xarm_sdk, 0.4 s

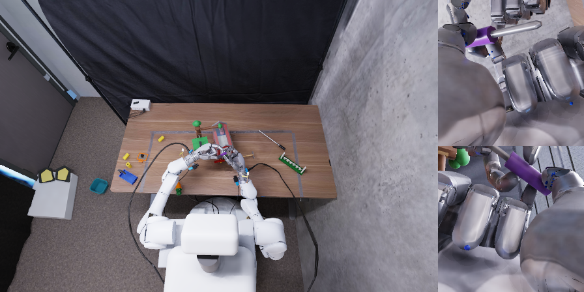R 432 -40 311, 6 85 52, -100 5 4, 10, tips -51 -153 230, -51 -173 232, -28 -145 135, -6 -146 132, 13 -153 122. L 436 -26 292, -45 -89 0, 86 -43 -26, 13, tips -66 156 214, -66 177 215, -37 152 123, -16 154 122, 3 162 113. Camera -103 -32 1455, 46 2 -89, 1 -100 -2
right.set_servo_cartesian([432.3, -40.5, 311.4, 4.2, 58.3, 90.9])
right.set_gripper_position(91)
right.move_thumb(-51.5, -153.2, 229.9)
right.move_index(-51.3, -173.0, 231.6)
right.move_middle(-27.8, -145.1, 135.3)
right.move_ring(-6.3, -146.4, 131.6)
right.move_little(12.8, -152.7, 122.5)
left.set_servo_cartesian([436.2, -26.0, 292.1, -89.7, 74.7, 153.6])
left.set_gripper_position(113)
left.move_thumb(-65.6, 155.5, 214.0)
left.move_index(-66.2, 177.2, 215.5)
left.move_middle(-36.6, 151.7, 123.2)
left.move_ring(-15.8, 154.2, 121.6)
left.move_little(3.3, 161.7, 113.4)

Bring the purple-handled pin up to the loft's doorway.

right.set_servo_cartesian([432.4, -41.0, 311.8, 4.1, 58.3, 90.7])
right.set_gripper_position(35)
right.move_thumb(-51.9, -152.4, 230.3)
right.move_index(-51.1, -172.5, 231.4)
left.set_servo_cartesian([436.3, -26.5, 292.4, -89.7, 74.8, 153.5])
left.set_gripper_position(0)
left.move_ring(-15.9, 154.3, 121.5)
